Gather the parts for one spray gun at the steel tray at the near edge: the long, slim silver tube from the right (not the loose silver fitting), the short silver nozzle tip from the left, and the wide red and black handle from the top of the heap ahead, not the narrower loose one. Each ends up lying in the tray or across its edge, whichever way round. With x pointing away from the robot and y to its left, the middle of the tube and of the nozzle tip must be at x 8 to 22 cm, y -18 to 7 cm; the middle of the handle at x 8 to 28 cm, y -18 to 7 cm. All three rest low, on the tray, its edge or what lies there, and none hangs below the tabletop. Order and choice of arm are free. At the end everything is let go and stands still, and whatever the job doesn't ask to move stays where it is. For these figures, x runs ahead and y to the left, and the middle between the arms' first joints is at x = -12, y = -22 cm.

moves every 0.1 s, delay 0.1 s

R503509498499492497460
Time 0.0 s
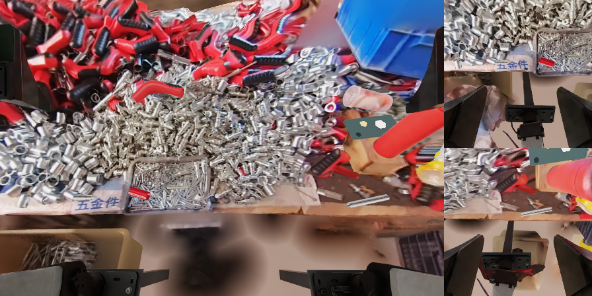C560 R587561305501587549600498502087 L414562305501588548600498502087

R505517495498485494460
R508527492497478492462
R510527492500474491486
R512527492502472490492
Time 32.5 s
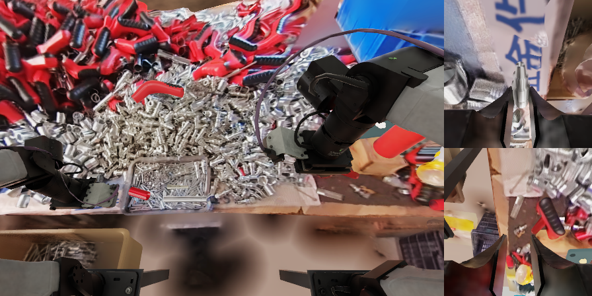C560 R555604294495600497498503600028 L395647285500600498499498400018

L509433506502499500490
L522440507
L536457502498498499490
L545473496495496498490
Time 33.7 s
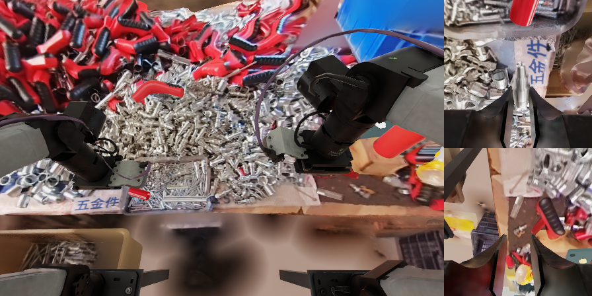C560 R554604294495600497498502600028 L422627293499600499500499400018

L532494510500494500490
L531494510501493500490
L534493511501493499490
L541494513501494499490
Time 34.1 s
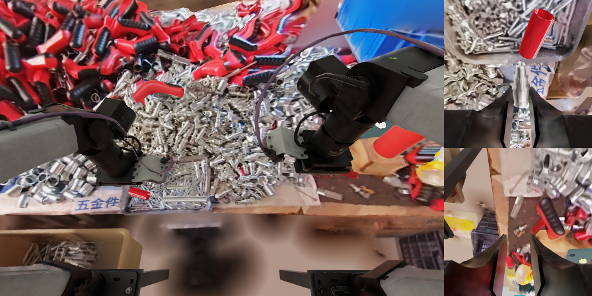C560 R554604294495600497498502600028 L434628296499600498502498400018

L534494511501495499490
L534495510501494499490
L536495511501494499490
L543495513501494499490
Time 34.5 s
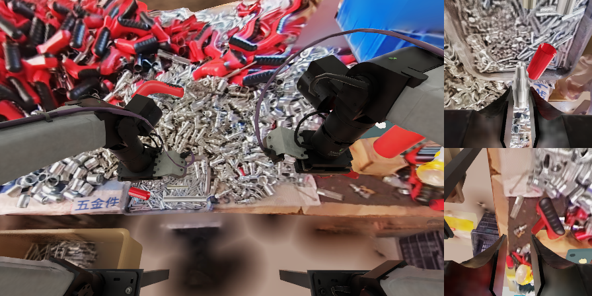C560 R554604294495600497498502600028 L445628299499600499503499400018

L535495510501495499490
L531500508500494500490
L528503507500494500490
L529505508500495500490
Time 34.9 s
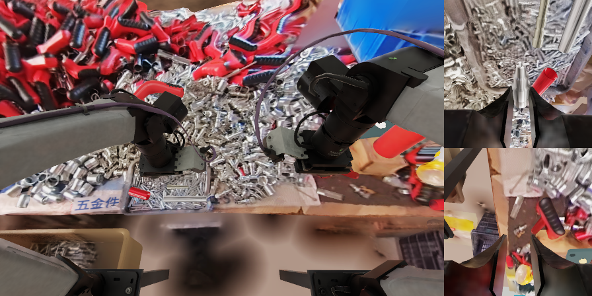C560 R554604294495600498498502600028 L456629302499600499506499400018

L527504508501496499490
L521501509502497499490
L515503509502497498490
L512505509502498498490
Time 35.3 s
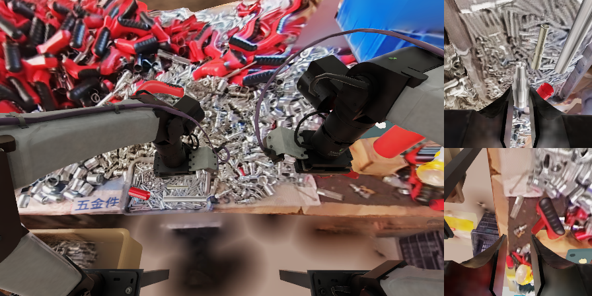C560 R554604294495600498498502600028 L461632302498600497508497400018

L510506509502498498490
L510506508503499498490
L510506508503499498490
L509506507503499498490
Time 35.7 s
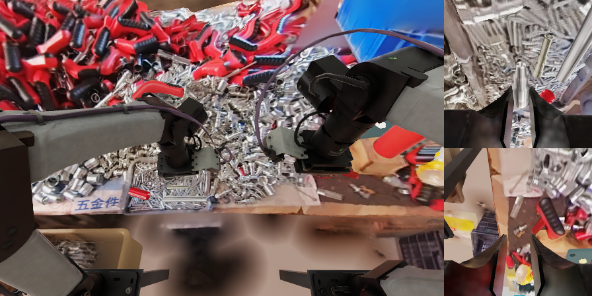C560 R554604294495600498498502600028 L463635303498600498509498400018

L508509505
L506507504
L505505502
L503503501
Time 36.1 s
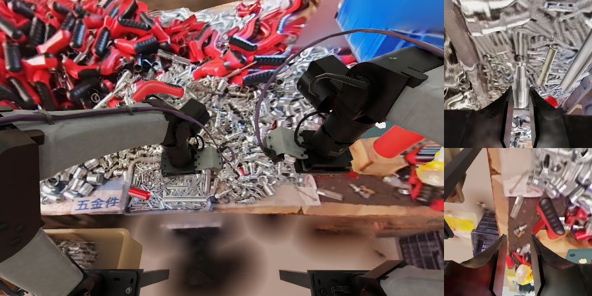C560 R554604294495600498498502600028 L464636304499600499509499400018

L502502500
L502502500
L502502500
L502502500
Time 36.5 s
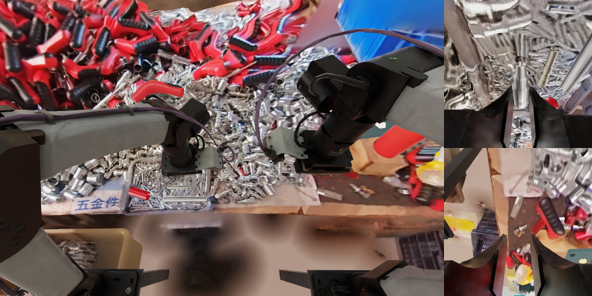C560 R554604294495600498498502600028 L464636304499600500509500400018

L501502500
hold
hold
hold
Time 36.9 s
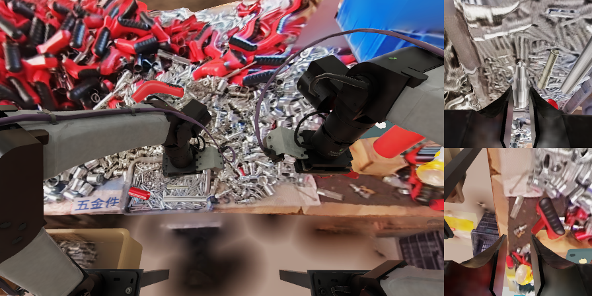C560 R554604294495600498498502600028 L465637304499600500510500400018

L499503500
L497505500
L496507500
L496508501
L497508502
L498507503
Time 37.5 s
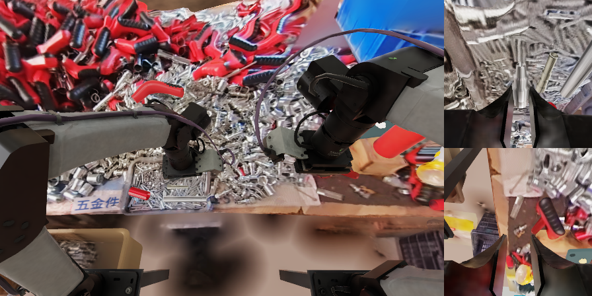C560 R554604294495600498498502600028 L464640303499600499510499400018

L499507503
L499507503
L499507503
L498506502
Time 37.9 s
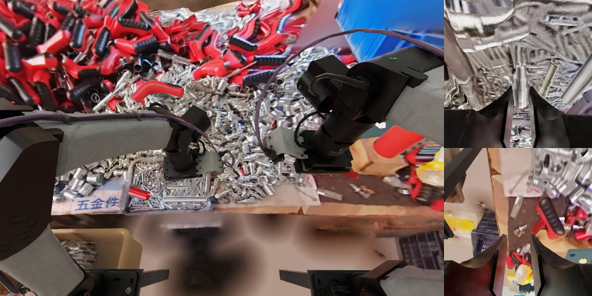C560 R554604294495600498498502600028 L464642303499600499510499400018

L499505503
L499504503
L499505503
L498503502500501500514
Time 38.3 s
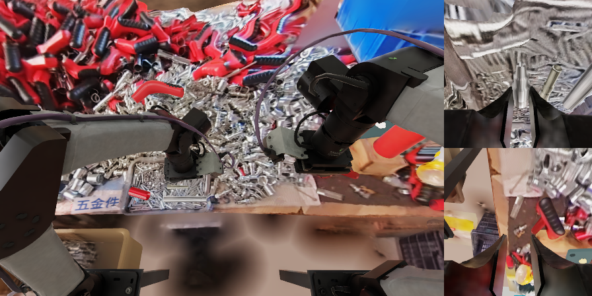C560 R554604294495600498498502600028 L464643304499600499510499400018

L498502502500501500512
L498502502500501500511
L499502497
L499502497
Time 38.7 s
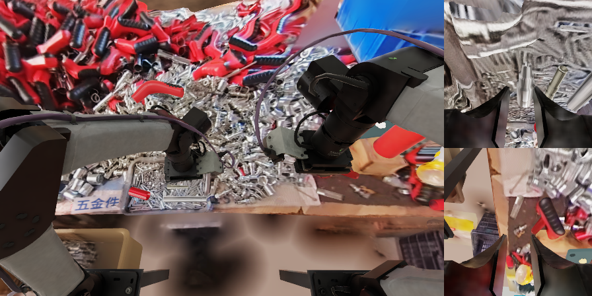C560 R554604294495600498498502600028 L464643305498600502509502400029

L500500500500500500500
hold
L500499500
L500498500
L500497500
L500496500
L500495500
L500494501
L500493501
L500492501
L500492501
L500481501
L500470501
L501456501
L502443503
L500432509505493494500
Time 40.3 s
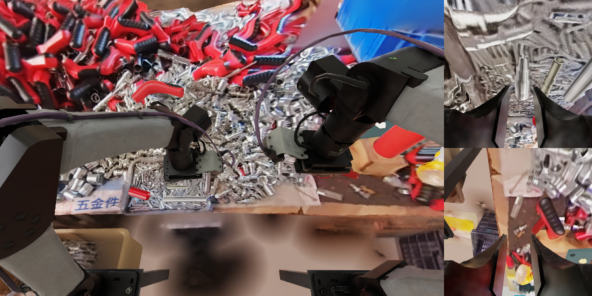C560 R554604294495600498498502600028 L464638305497600499509500400029

L496425512507486491500
L488435520507482489529
L482447527505481489529
L480459530504482490518
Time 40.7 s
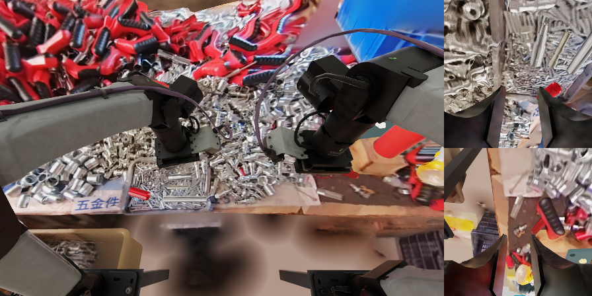C560 R555604294495600498498502600028 L461622312505600506523505403057

L487468522503488492500
L489472523503489492500
L489474525503489492500
L486473533504486491500
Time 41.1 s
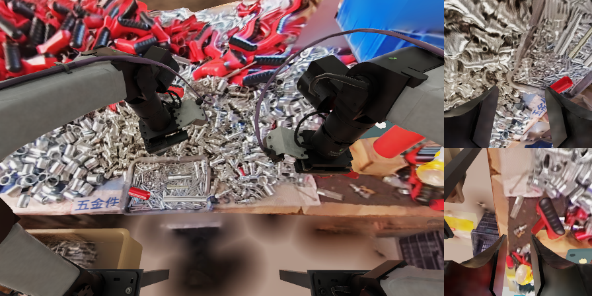C560 R555604294495600498498502600028 L456615320511599511536507407058

L487477527503488492500
L488478527503488492500
L488477527503488492500
L486474535504486490500
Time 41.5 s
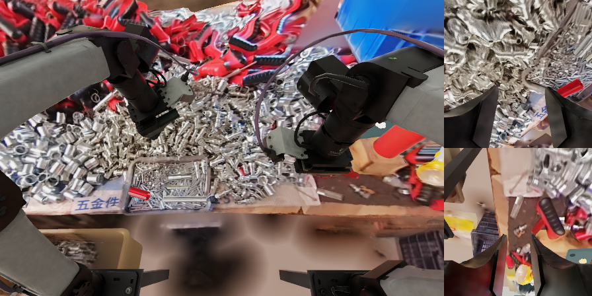C560 R555604294495600498498502600028 L451610330515597517548507413058

L488477527503488492500
L487479527503488492500
L488480528503488491500
L485479535504487490500
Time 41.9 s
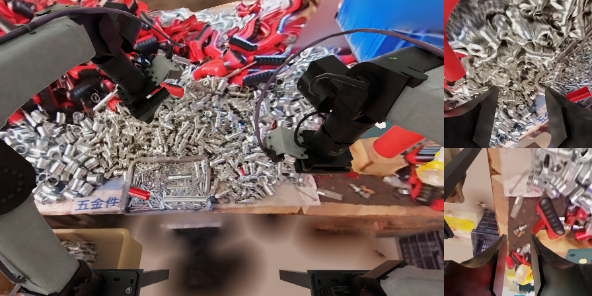C560 R555604294495600498498502600028 L446606340519596522559507420058

L486481529504488492500
L487484527504488491500
L490486525503489491500
L491487527504489491500
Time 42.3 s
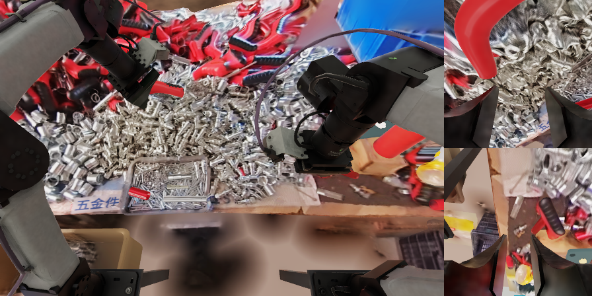C560 R555604294495600498498502600028 L441604350522593528569505428058

L489488526504489492500
L492488517503491493500
L495488515504492493500
L497488513504492493500
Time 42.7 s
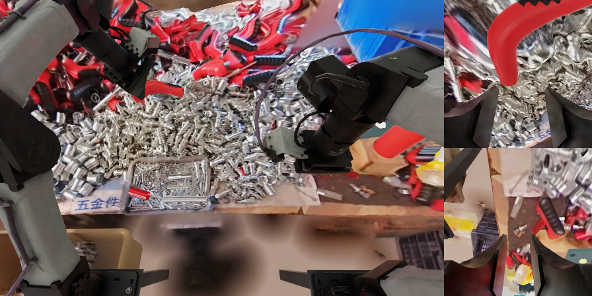C560 R555604294495600498498502600028 L437604357524592532576503435058

L496489514504492493500
L496489516505492494500
L496489515505492494500
L497488516506493494500
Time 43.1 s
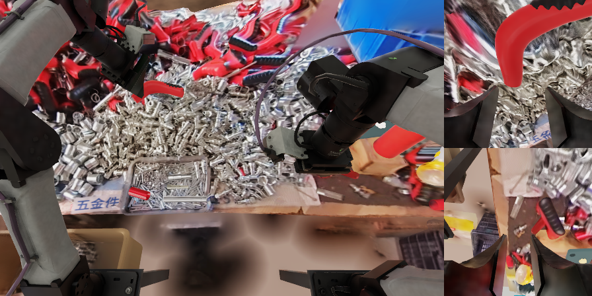C560 R555604294495600498498502600028 L436604358525591533580499440058

L497486519507493494500
L497486519508494495500
L498486517508496496500
L499486515507497497500
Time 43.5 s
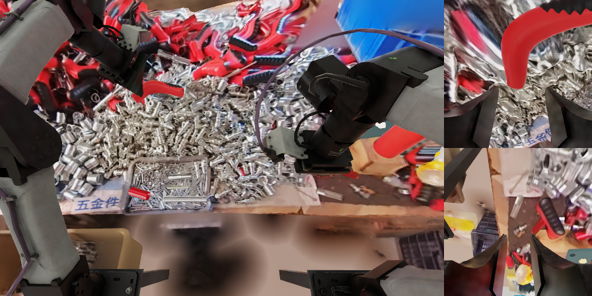C560 R555604294495600498498502600028 L435604359526590534583497444058

L500486513507498497500
L500487513507498498500
L500487512507499498500
L500487511506499498500
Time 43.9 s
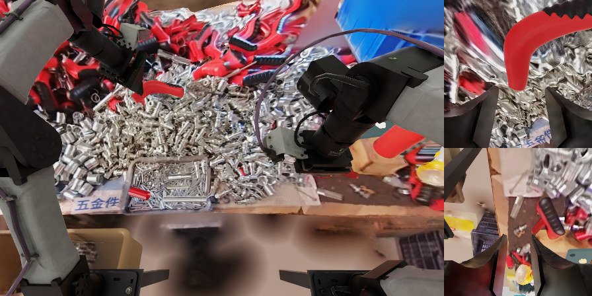C560 R555604294495600498498502600028 L435604361526589536584498445058

L500489508505500499500
L500492505503500499500
L500498501
hold
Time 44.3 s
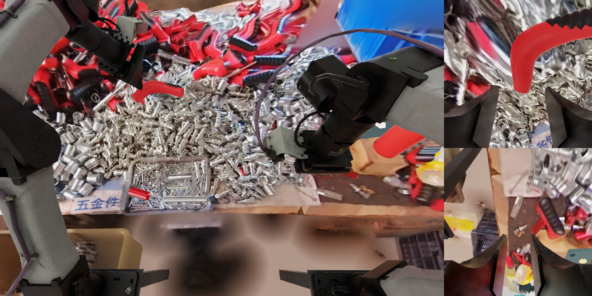C560 R555604294495600498498502600028 L435601363527587540584499446058

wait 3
L500503499
L501507500500501500500
L501509500500502500500
L501512499
L501513498499503501500
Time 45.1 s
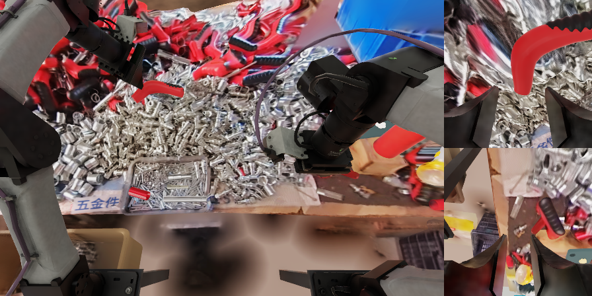C560 R555604294495600498498502600028 L435602363528587540584499445058

L501511498499503501500
L501509499500503501500
L502512499500503501500
L502514498499503501500
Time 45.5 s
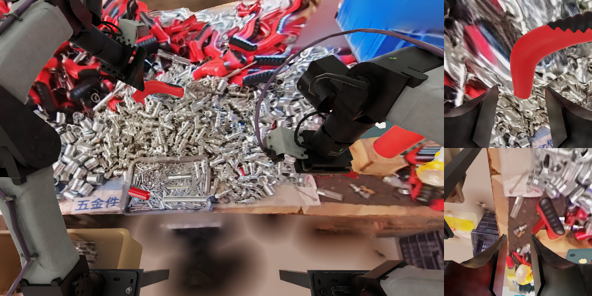C560 R555604294495600498498502600028 L435605364528587540584498445058

L502513498500503501500
L502511499500503501500
L502511498500503501500
L502509498501503501500
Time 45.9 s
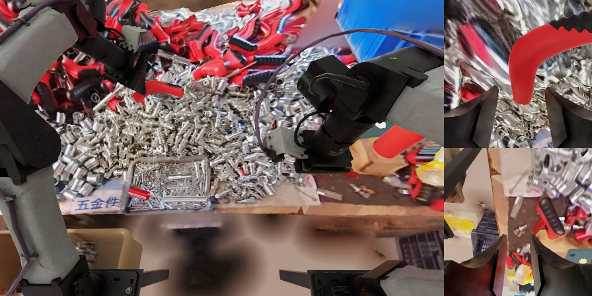C560 R555604294495600498498502600028 L435608364528588539583498445058

L501512497500503501500
L502510497500503501500
L502506498502503501500
L501507498502503501500
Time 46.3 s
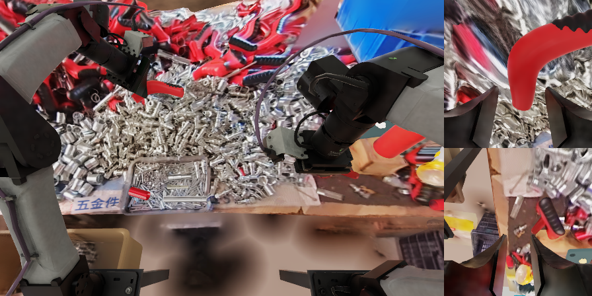C560 R555604294495600498498502600028 L435611364528588539583498445058

L501508497501503501500
L501502498502503501500
L501500499503503501500
L501501497502502501500
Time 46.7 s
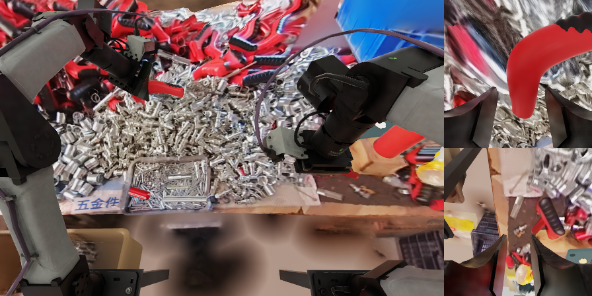C560 R555604294495600498498502600028 L435614364529588538583497444058

L501499496
L500500500500500500500
hold
hold
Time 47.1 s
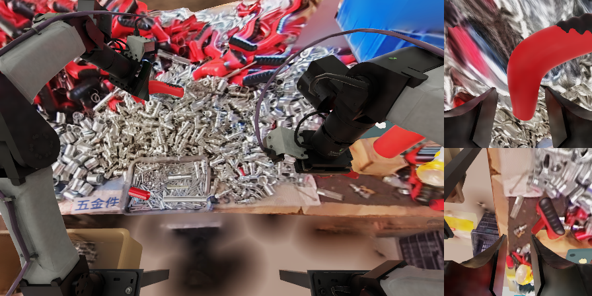C560 R555604294495600498498502600028 L435614364529587539583498444058

hold
hold
hold
L501501497500502501484
L502500495500503502484
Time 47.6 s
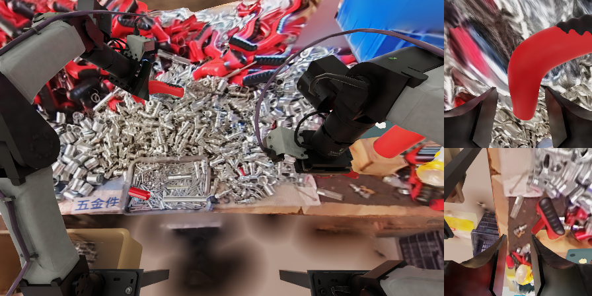C560 R555604294495600498498502600028 L435614364529587539583498444052

L502500495500503501460
L502500495500503501460
L502500495500502501468
L502500494500502501472
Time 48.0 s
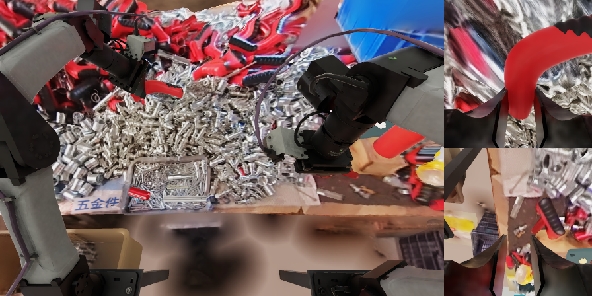C560 R555604294495600498498502600028 L435614364529587539583498444029

L502500494500502501472
L502500494500502501472
L502487492
L501474491
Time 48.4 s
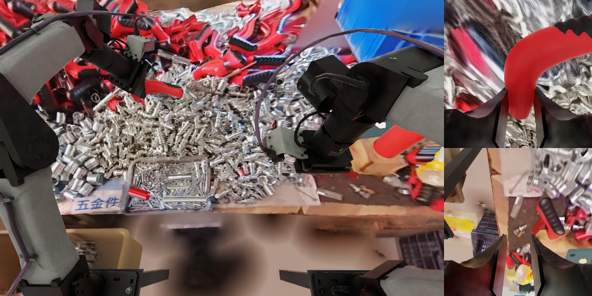C560 R555604294495600498498502600028 L435614364529587540582499443029

L503463475499499501490
L505452461500497501490
L507460452502495501490
L509471450503494501490
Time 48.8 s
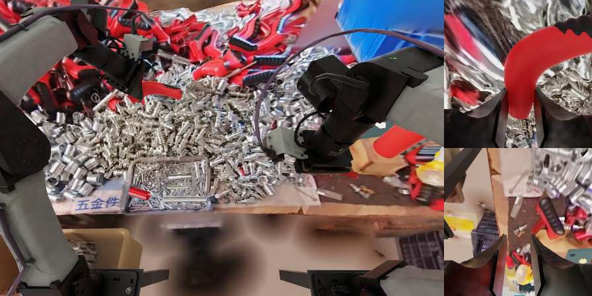C560 R555604294495600498498502600028 L436607354529588537582497443029

L509487454503492501490
L505494475504492501490
L504496480505491502490
L504495480507491502490
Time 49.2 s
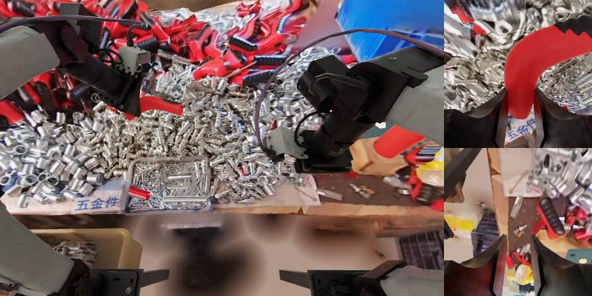C560 R555604294495600498498502600028 L439607339528590535584495446029

L505495470507490502490
L504490480508492501490
L503492483508491501490
L503498482508490501490
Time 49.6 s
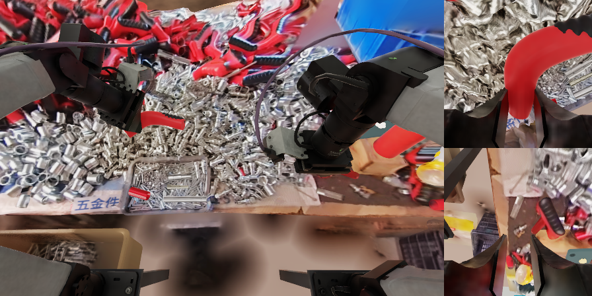C560 R555604294495600498498502600028 L441609327526589537587496450029

L504506472506490502490
L503501481506491501490
L502504487507491501490
L500510490508490501490
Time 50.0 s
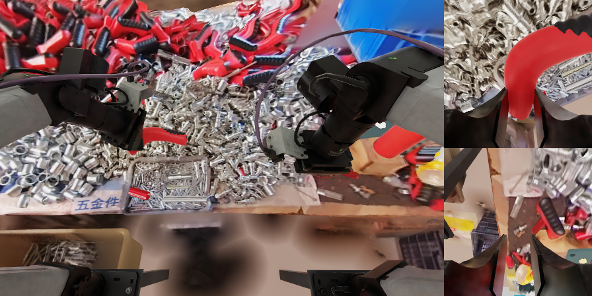C560 R555604294495600498498502600028 L443613316524590537589495455029

L500519482507490501490
L500512490507491501490
L499511498508490501490
L499512504509490501490
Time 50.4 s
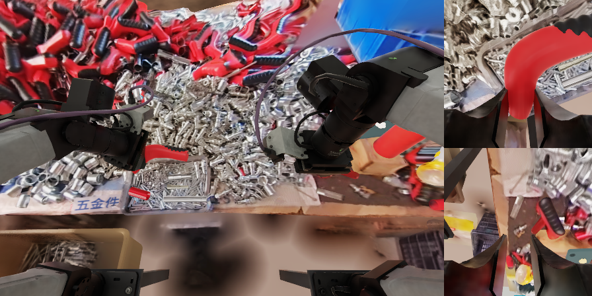C560 R555604294495600498498502600028 L443622307521590537591496459029

L499516501508491501490
L499513501508492501490
L499505508509493501490
L499501512509493500490
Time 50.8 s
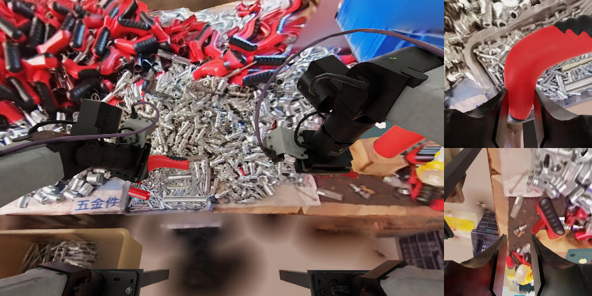C560 R555604294495600498498502600028 L443630302519591538593496464029

L499500514509494500490
L499501513508495501490
L499502511507495501490
L499502511506496501490
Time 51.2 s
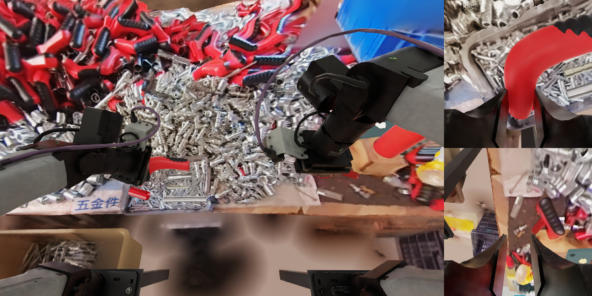C560 R555604294495600498498502600028 L443632303518589541594497465029

L499503510505496501490
L499504510505496501490
L498504509504496501490
L498503509503496502490
